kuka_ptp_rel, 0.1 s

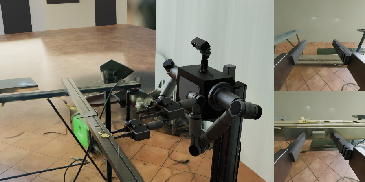R joints 145 -120 -143 -60 -47 69 66, 651 63 1067, 100 1 -5, 1 -100 -1, 48. L joints -109 -117 150 -143 63 95 -5, 570 252 1248, 100 1 -7, 0 -100 -1, 54. Torso joints 609. Base. Head -8 36. Camera 1085 1458 1840, -35 -87 -34, -93 38 0

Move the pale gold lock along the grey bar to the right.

R: GRIP(39.7)
L: GRIP(54.0)
